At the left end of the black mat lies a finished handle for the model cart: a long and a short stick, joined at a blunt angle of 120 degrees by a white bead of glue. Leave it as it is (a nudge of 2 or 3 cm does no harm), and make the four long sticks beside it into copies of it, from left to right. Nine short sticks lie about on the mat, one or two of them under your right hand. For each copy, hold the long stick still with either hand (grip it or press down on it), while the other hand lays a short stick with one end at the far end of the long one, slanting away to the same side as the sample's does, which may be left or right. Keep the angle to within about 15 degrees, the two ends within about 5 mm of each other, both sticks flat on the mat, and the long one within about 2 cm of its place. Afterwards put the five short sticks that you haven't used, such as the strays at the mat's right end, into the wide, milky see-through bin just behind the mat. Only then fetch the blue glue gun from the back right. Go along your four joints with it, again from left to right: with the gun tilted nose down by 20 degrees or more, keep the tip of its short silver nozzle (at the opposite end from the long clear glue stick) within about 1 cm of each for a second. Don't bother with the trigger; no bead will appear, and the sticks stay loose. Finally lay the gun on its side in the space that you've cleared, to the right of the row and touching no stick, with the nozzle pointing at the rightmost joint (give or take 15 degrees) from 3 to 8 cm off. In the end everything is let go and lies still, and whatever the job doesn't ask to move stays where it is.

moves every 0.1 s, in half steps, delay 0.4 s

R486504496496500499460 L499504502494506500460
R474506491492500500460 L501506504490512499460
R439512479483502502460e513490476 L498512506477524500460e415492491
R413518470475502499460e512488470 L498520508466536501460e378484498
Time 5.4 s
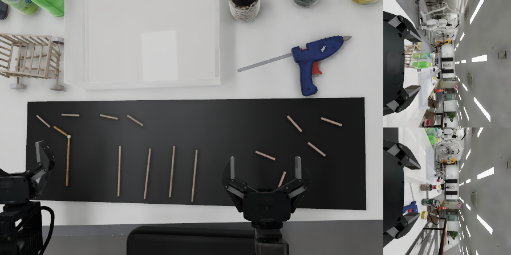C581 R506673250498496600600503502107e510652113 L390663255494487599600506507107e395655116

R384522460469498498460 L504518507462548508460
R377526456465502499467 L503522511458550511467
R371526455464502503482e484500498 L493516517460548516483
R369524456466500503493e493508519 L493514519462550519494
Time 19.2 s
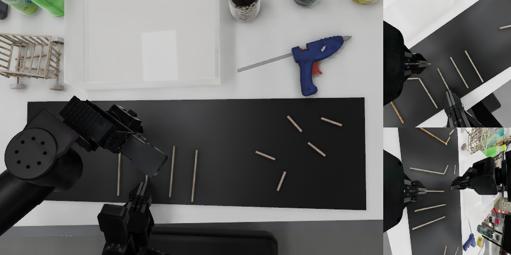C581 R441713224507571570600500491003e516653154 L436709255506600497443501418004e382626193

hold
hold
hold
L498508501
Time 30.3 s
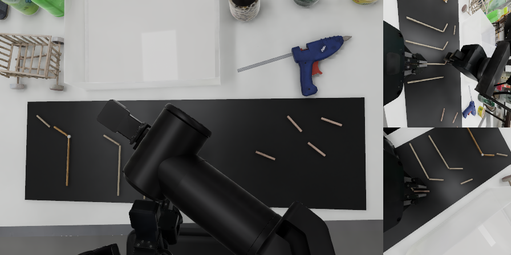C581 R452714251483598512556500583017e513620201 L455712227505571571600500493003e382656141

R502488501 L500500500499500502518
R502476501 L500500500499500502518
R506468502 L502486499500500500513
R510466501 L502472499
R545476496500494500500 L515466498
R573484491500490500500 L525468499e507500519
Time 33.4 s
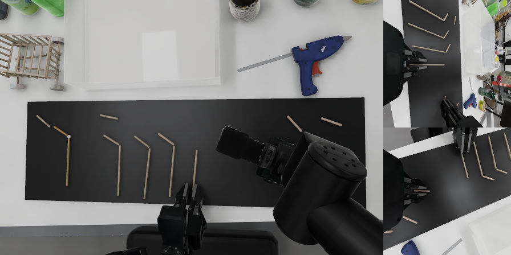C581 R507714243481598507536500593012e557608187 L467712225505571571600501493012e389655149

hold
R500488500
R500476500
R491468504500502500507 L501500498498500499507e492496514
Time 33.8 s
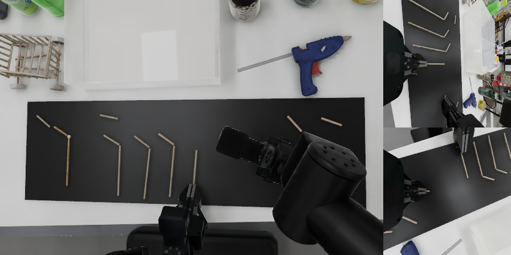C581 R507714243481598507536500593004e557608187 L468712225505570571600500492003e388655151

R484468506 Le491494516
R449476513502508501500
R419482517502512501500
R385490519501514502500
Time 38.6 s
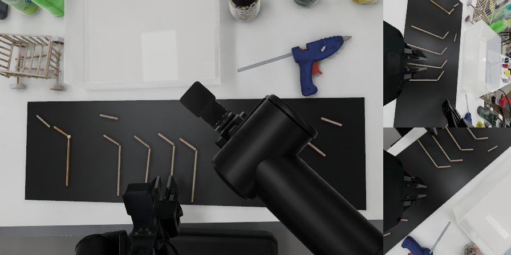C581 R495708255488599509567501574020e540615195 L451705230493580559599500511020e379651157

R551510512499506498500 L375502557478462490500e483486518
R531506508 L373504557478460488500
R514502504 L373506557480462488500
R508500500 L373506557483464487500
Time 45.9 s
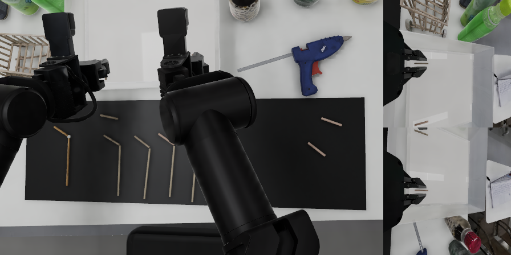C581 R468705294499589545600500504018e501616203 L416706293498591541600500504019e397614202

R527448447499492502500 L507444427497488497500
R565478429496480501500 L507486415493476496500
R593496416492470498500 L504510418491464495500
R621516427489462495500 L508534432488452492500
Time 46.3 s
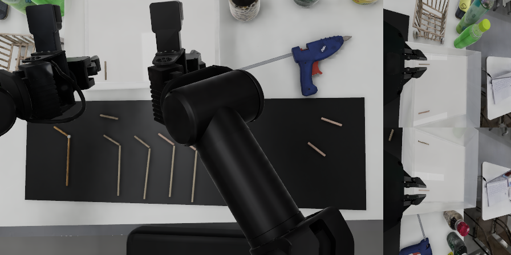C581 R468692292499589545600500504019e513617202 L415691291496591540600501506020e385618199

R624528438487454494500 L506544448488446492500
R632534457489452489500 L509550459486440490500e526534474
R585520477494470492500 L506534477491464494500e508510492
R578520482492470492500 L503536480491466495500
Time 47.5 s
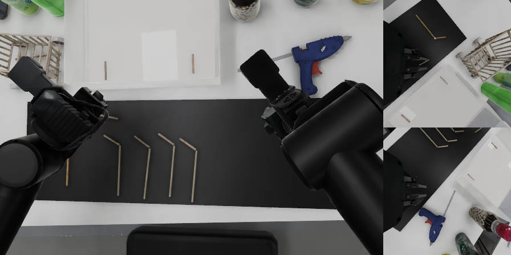C581 R513700266483597518574501568019e551607192 L416700268484598514563499577020e386638183

R553524489496474493500 L502524492498474493500e504492509
R531518492498484493500e502514492 L496512499500486500500
R510510494501492498500e502512492 L498506501500492500500
R495508495 L504502501
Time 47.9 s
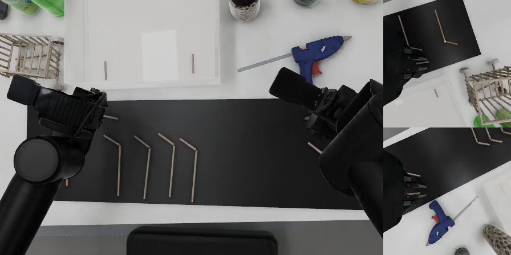C581 R533708263487599506544500590019e553605192 L416708266488599504530500596020e393638184

R497502495 L504500501
R497502497
R497502497
R497502497
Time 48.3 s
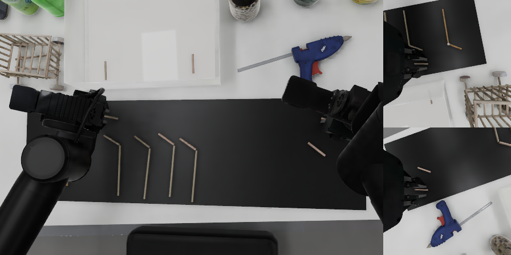C581 R540711263491599504535500594019e553606191 L416711265489599502520500598020e394637185

R499502498
hold
hold
hold
hold
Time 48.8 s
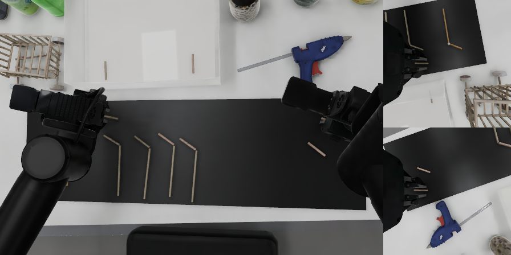C581 R539711262490599504535500594019e553606191 L416710265490599502519500598020e394637185

R499512498500500500495 L500514500500500500495
R499524498500500500495 L501526498500500500495
R497522497498500499494 L499520496498502499494
R497512497498500499494 L501508498500502500494
R496504499500500500494 L499502502500500500494e484488512
R498502499500500500495 L500502500500500500495e482486514
R500500500500500500495 L500500500500500500495
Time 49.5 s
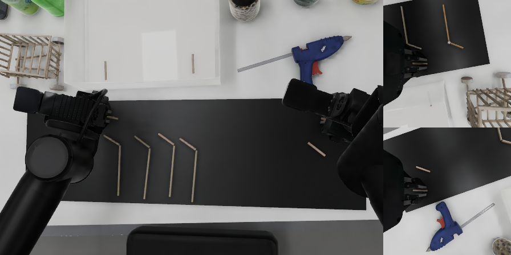C581 R540713262490599504535500594015e552608191 L416714265490599502519500598016e395637185

R500500500500500500495 L500500500500500500495
R500500500500500500495 L509502496499498496495
L505502497
hold
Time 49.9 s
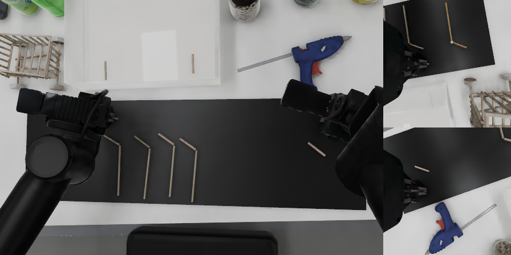C581 R540714262490599504535500594008e552608191 L418714265493600502518500598009e394636186

Le507504496
R500500500500500500507 L501502498498500499507e507504496
L503504497
hold
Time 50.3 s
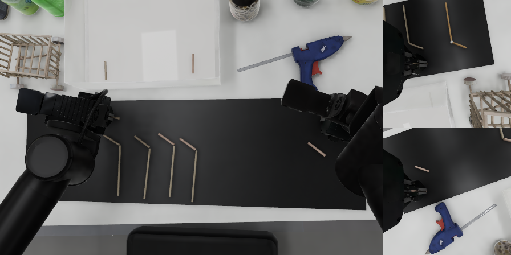C581 R540714262490599504535500594004e552608191 L417714265492600502518499598004e393636186

hold
hold
hold
hold
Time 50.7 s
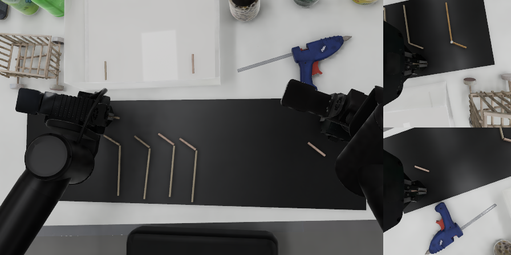C581 R540714262490599504535500594004e552608191 L417714265493600502518499598004e393636186

hold
R500486500 L501486498
R500472500 L501472498
R482458504501510502500 L494454507503514505500
R465450507503520505500 L492446508504528507500
R424440514507538512500 L492442512508546510500e436478514
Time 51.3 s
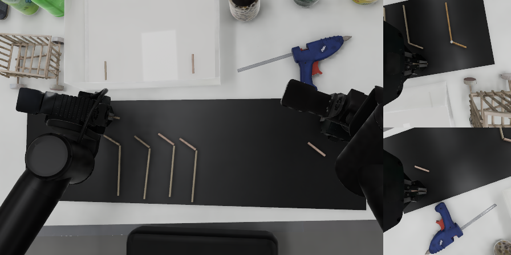C581 R540714262490599504535500594004e552608191 L417714265493600502518500598004e394636186

R397434520510554515500 L492440514508558515500e428466520
R378434521514558516500 L486438521512564518500
R371440519516560517500 L491440518513566514500
R367448524516560517500 L489444524515564512500
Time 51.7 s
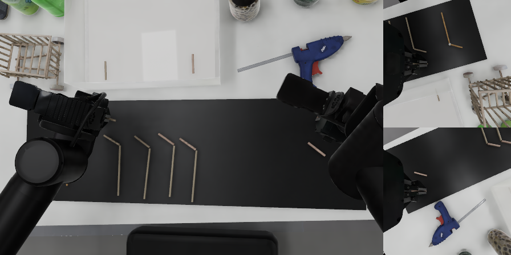C581 R534706262489599506547500588004e554605191 L418706264491600502533501594004e387636185

R365454530514562516500e434588499 L490446530515562512500
R363462548515560514500e406588510 L490452545516562511500
R355470560513560514500e385576519 L489454557518562509500
R361486576511550511500e370542535 L482466580517554507500e499434543
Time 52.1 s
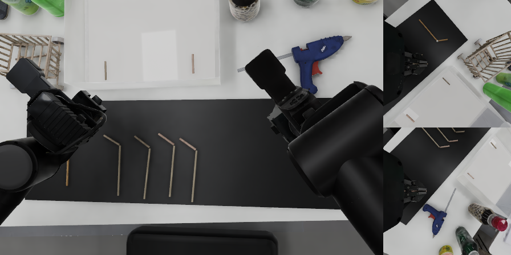C581 R515695266486597521577497564004e553607191 L417697265485598513568501573004e376631188

R374500584509536511500 L483476599515546506500e527430553
R408510579507526504500 L481492601513534506500
R425514571506520502500 L489506592510528503500
R454534546504510501500 L489536557505516504500
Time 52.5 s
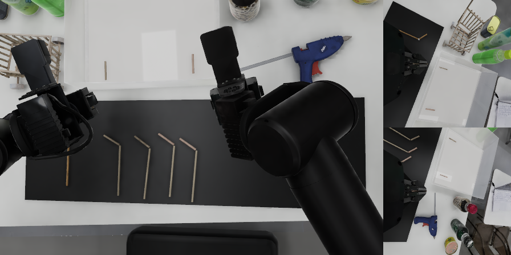C581 R488686279493592539597498523004e535621194 L417689274491595531596499529004e370621193

R475548522 L490552528503504505500
R497566503 L494568507
R497574495 L496570499
R498558493 L495552495
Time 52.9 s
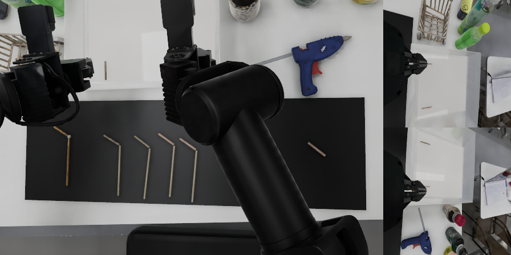C581 R471690294497589545600501505004e513619201 L415691291499592539600499504004e380610202

R500536494 L497532497
R498512499 L497512503
Le499504498
L497496503e488502499
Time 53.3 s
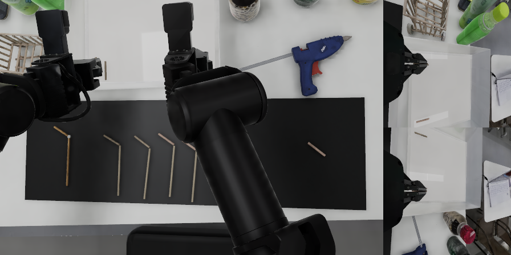C581 R470703295497589545600501504004e503617202 L414704292499592540600500503004e393612203

L501496502e488502499
L499496502
L499496504
hold
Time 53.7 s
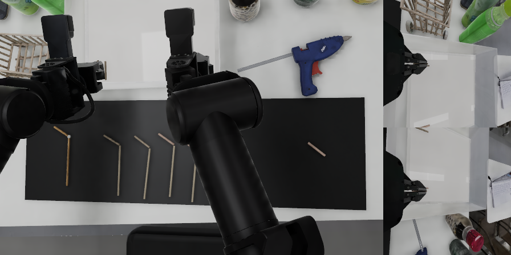C581 R470706294498589545600501504004e500617202 L414708292498592540600501503004e397613203

L501496502e492502500
L501496502e490502499
hold
hold
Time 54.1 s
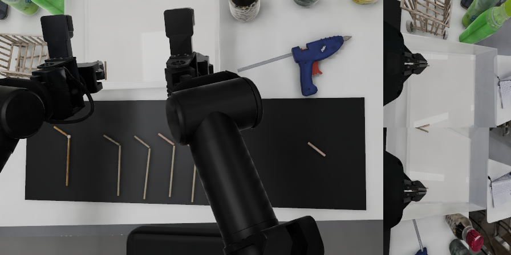C581 R470706294498589545600501504004e500617202 L414708292498592540600500504004e397613203

hold
hold
hold
R500498500501502498517 L500500500500500500518
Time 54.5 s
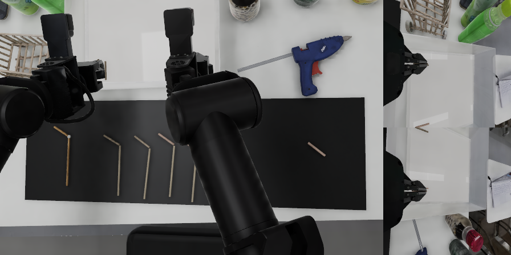C581 R470706294498589545600500504004e500617202 L414707293498592540600500503004e397613203

R500498500501502498517 L500500500500500500518
R496486501499500502512 L499484502500500500513
R499474502 L499470502
R505442495 L501436496
R508418486 L505408491
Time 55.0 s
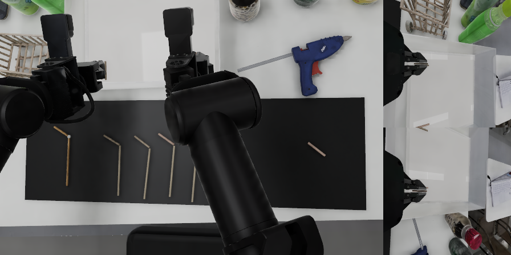C581 R470705295499589546600499504013e501617202 L414707293498592540600501503013e396613203

R515426467500498500500 L501416465505502497500
R523446446500496500500 L500436440505504497500
R553478419494488500500 L484474400507506498500
R578498403492482500500e618528447 L472492381511508499500
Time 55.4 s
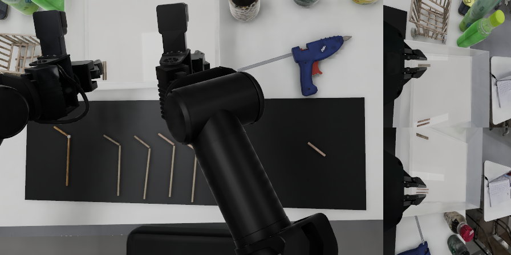C581 R469697293499589545600500504020e507619201 L413698291497592539600502504021e385613201

R606518408489476495500e619508450 L456514364513512499500
R615534411488468492500 L453516369515514498500e390522377
R618540424486464492500 L444518371519516497500e395502368
R624548432482460489500 L439516374524518496500
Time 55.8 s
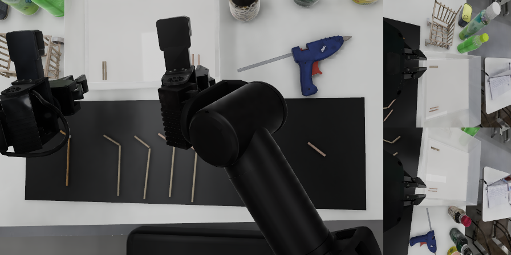C581 R474686281494590543599502511020e524625194 L410687277498590544600501502021e361616191

R625548443483458487500 L432516376523520498500
R628548450485456486500 L435518379524520496500
R620548454486454484500 L445518396520518495500
R615548457486456482500 L452520408513514497500
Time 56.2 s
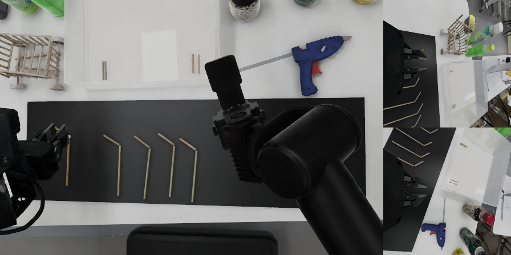C581 R494694263486594531593502535020e545623186 L399689253505582557600500491021e338617167

R594540466490464485500 L469514440507508498500
R580534472491472487500 L480512459502506499500
R554522484494482490500 L494504484
R538514492498490493500 L496504491
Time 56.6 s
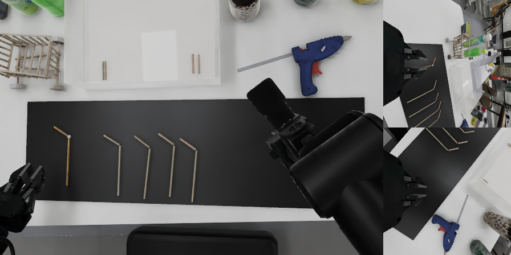C581 R515703254486598516579501561020e556614184 L388690235515570570598500479021e325606147

R517504498501494498500
R511500499
R506498502
R503500503
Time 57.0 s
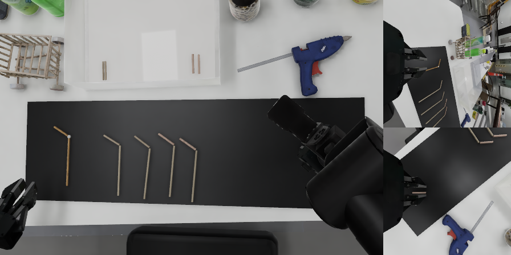C581 R530710248491599507563500577020e560610183 L383692226519567572597501474021e323600142

R503500503
R504500501
hold
hold
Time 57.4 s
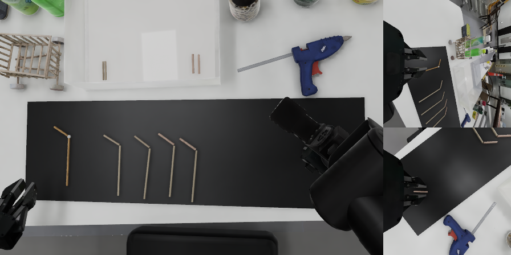C581 R532711247492599506562500579020e560609182 L383692226519567572597501474021e323600142

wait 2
R502512501500500500495
R502524501500500500495
R501522498498500499494
R497512497498500499494
R496504501500500500494
